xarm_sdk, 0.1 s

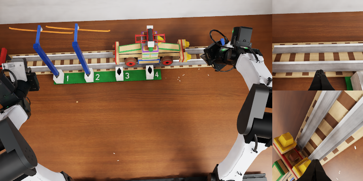R 499 -272 87, 51 38 -77, -63 -44 -64, 0. L 446 423 114, 89 3 -46, 3 -100 -2, 0. Camera 29 22 899, 37 -1 -93, -4 -100 0
right.set_servo_cartesian([499.1, -272.4, 86.9, -140.5, 0.8, -54.5])
right.set_gripper_position(0)
left.set_servo_cartesian([446.0, 423.0, 114.0, -177.8, -62.7, -0.5])
left.set_gripper_position(0)

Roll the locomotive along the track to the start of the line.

right.set_servo_cartesian([501.0, -272.6, 94.1, -139.9, 0.4, -54.5])
left.set_servo_cartesian([439.3, 417.6, 101.8, -181.1, -61.6, 1.0])
